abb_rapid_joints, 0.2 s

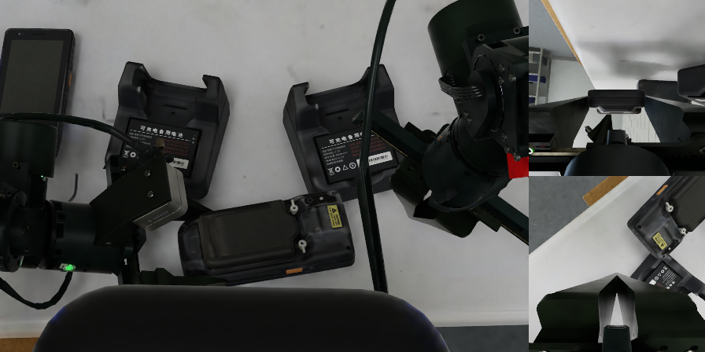R joints 15 117 79 -41 -10 48, 395 -113 98, 14 22 -97, 51 82 26, 0. L joints -4 130 59 6 60 58, 381 65 47, 15 -88 -44, 98 19 -6, 68. Camera -9 4 849, 50 1 -87, 2 -100 0
T_ROB_R: MoveAbsJ [14.7,116.8,79.4,-41.1,-10.4,47.6], vmax, fine, tool0;
T_ROB_R: g_MoveTo 0.0;
T_ROB_L: MoveAbsJ [-4.3,129.8,59.4,5.6,59.7,57.6], vmax, fine, tool0;
T_ROB_L: g_MoveTo 67.6;

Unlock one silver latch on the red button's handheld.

T_ROB_R: MoveAbsJ [18.9,122.3,86.5,-48.1,-4.9,49.1], vmax, fine, tool0;
T_ROB_L: MoveAbsJ [-4.7,131.5,60.6,2.1,59.8,65.5], vmax, fine, tool0;
T_ROB_L: g_MoveTo 26.9;
